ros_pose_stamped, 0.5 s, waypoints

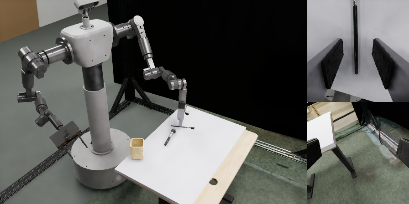R 393 -425 94, 92 -1 -39, -14 -94 -31, 94. L 614 244 41, 0 -1 -100, 57 -82 1, 35. Base. Camera 1600 -1062 1326, -57 60 -56, 72 69 0
right_pose: {position: {x: 0.3928, y: -0.4253, z: 0.0939}, orientation: {x: -0.822, y: 0.146, z: -0.544, w: 0.089}}
right_gripper: {position: 0.0938}
left_pose: {position: {x: 0.6136, y: 0.2445, z: 0.0413}, orientation: {x: 0.955, y: 0.296, z: -0.001, w: 0.004}}
left_gripper: {position: 0.0352}
base: {forward: 0.0000, left: 0.0000, turn_left: 0.000}

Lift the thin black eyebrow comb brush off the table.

right_pose: {position: {x: 0.3928, y: -0.4254, z: 0.0938}, orientation: {x: -0.822, y: 0.146, z: -0.544, w: 0.089}}
left_pose: {position: {x: 0.6115, y: 0.2452, z: 0.0232}, orientation: {x: 0.955, y: 0.297, z: 0.002, w: 0.004}}
left_gripper: {position: 0.0298}
base: {forward: 0.0000, left: 0.0000, turn_left: 0.001}
